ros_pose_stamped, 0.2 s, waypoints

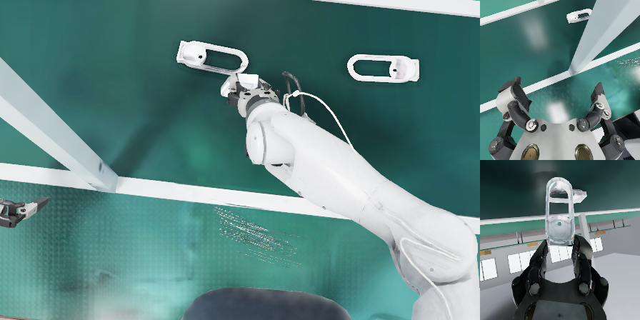R 611 57 189, 65 29 -70, -25 95 17, 48. L 346 455 251, 74 -29 -61, -36 -93 1, 121. Camera 182 20 1312, 23 3 -97, 12 -99 0
right_pose: {position: {x: 0.6107, y: 0.0566, z: 0.1889}, orientation: {x: -0.087, y: 0.917, z: 0.126, w: 0.367}}
right_gripper: {position: 0.0481}
left_pose: {position: {x: 0.3462, y: 0.4551, z: 0.2511}, orientation: {x: 0.882, y: -0.163, z: 0.434, w: 0.087}}
left_gripper: {position: 0.1206}

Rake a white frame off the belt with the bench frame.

right_pose: {position: {x: 0.6389, y: 0.0805, z: 0.1947}, orientation: {x: -0.167, y: 0.903, z: 0.084, w: 0.387}}
right_gripper: {position: 0.0048}
